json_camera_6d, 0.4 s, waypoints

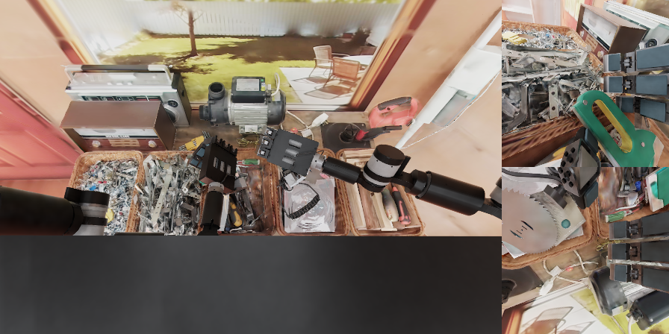R 101 -23 815, 26 4 96, 48 86 -16, 45, tips -111 -63 133, -111 -114 133, -87 -133 133, -64 -153 126. L -139 32 829, -61 42 67, -43 -89 16, 34, tips -113 62 134, -118 124 129, -80 125 128, -54 140 121. Base. Head 0 63. Camera 864, 1 -45 -89
{"right": {"position": [0.101, -0.023, 0.815], "rotation": [0.837, -0.505, -0.210, 0.479, 0.863, -0.162], "gripper": 0.045, "thumb": [-0.111, -0.063, 0.133], "index": [-0.111, -0.114, 0.133], "middle": [-0.087, -0.133, 0.133], "ring": [-0.064, -0.153, 0.126]}, "left": {"position": [-0.139, 0.032, 0.829], "rotation": [-0.661, 0.190, -0.726, -0.431, -0.888, 0.159], "gripper": 0.034, "thumb": [-0.113, 0.062, 0.134], "index": [-0.118, 0.124, 0.129], "middle": [-0.080, 0.125, 0.128], "ring": [-0.054, 0.140, 0.121]}, "base": [0.000, 0.000, 0.000], "head": [0.001, 1.100]}

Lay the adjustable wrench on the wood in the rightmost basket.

{"right": {"position": [0.101, -0.023, 0.815], "rotation": [0.841, -0.498, -0.213, 0.471, 0.867, -0.164], "gripper": 0.045, "thumb": [-0.111, -0.063, 0.133], "index": [-0.110, -0.114, 0.133], "middle": [-0.087, -0.133, 0.133], "ring": [-0.064, -0.153, 0.126]}, "left": {"position": [-0.140, 0.028, 0.815], "rotation": [-0.661, 0.194, -0.725, -0.433, -0.887, 0.158], "gripper": 0.032, "thumb": [-0.113, 0.062, 0.134], "index": [-0.118, 0.124, 0.129], "middle": [-0.080, 0.125, 0.128], "ring": [-0.055, 0.141, 0.122]}, "base": [0.000, 0.000, -0.001], "head": [0.000, 1.097]}
